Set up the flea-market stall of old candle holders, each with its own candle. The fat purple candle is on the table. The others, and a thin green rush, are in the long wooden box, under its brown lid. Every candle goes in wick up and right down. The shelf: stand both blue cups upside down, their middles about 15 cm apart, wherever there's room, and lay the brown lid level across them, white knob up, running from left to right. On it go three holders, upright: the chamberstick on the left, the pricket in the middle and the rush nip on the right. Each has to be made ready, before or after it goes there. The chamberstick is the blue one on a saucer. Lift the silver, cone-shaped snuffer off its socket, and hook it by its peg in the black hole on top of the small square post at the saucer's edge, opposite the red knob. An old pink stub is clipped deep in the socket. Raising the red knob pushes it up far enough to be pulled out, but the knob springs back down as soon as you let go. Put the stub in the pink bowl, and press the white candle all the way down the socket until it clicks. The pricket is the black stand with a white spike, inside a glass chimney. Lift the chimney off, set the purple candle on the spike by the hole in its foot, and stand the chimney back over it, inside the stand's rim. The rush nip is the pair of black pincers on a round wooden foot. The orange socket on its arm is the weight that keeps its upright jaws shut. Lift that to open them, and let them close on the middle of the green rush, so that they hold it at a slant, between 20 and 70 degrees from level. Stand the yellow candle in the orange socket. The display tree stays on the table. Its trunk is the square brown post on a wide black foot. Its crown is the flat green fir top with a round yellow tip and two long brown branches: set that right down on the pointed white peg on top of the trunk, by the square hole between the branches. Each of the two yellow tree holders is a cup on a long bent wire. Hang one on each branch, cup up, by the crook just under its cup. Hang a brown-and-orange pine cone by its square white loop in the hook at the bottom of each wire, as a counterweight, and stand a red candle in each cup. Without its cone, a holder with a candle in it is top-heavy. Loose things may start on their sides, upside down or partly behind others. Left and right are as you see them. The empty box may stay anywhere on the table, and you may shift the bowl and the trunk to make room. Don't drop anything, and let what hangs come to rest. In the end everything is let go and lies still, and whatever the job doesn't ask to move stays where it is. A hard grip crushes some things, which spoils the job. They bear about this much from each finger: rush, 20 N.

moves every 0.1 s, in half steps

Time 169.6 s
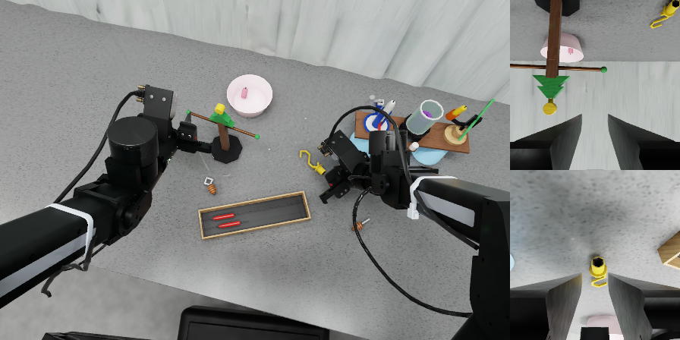C569 R545675316469585541420500440025 L466634332522544587403501524031

R488520505502492501500
R491506504
R494498503
R493498500
R493500500
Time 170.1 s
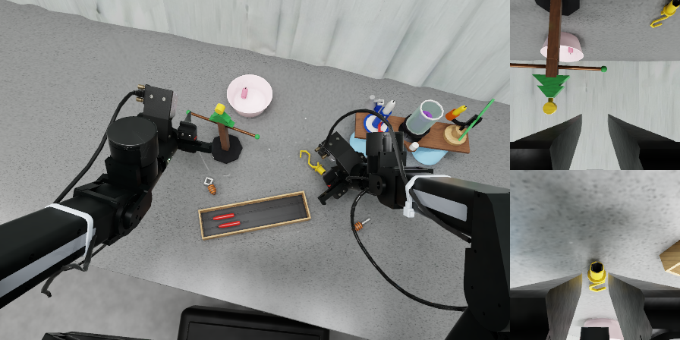C569 R545676317468585541422500438025 L466634332522544587403501524031

R496500500
hold
hold
hold
R495510504
R491520511
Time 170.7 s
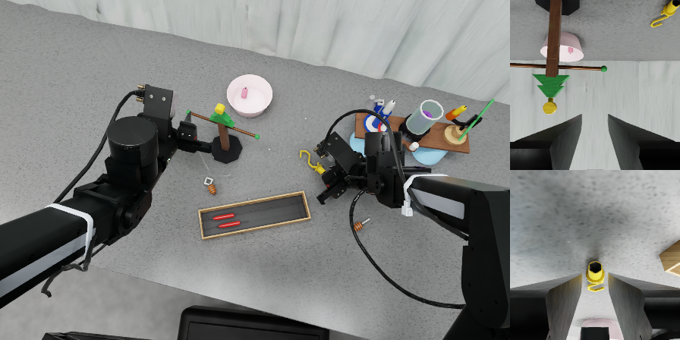C569 R544677317467585541422500437025 L466634332522544587403501524031

R489526515
R489526515
R493520512
R497516510
R501508505500504500474
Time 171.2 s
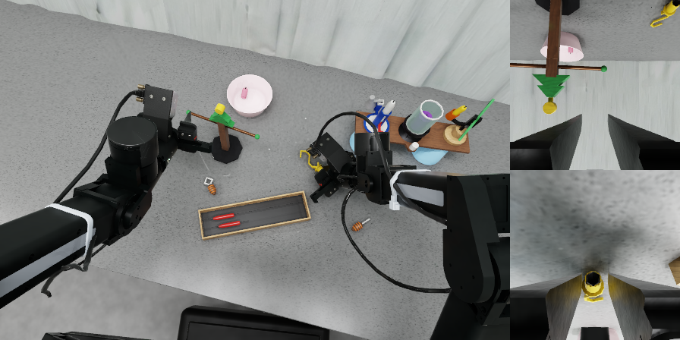C569 R541682319466585541423500436020 L466634332522544587403501524031

R503502502500504500474
R503498502500504500485
R503498502500502500486
R504488500498502499486
R503476499
